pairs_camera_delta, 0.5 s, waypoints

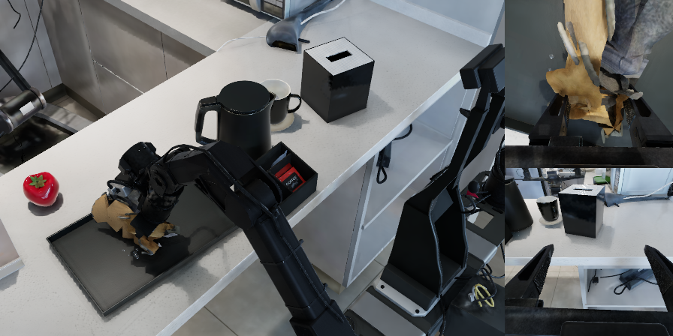R 507 -150 1271, -73 -45 51, 68 -48 55, 101. L -223 123 1186, -36 49 79, 48 -63 61, 51. Camera 972, 0 -70 -71

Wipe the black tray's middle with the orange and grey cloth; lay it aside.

R: rotation rx=+0.0 ry=+0.0 rz=+0.1 | L: position x=-2 y=+10 z=+11 rotation rx=+0.1 ry=-0.4 rz=-0.1 grip=-40
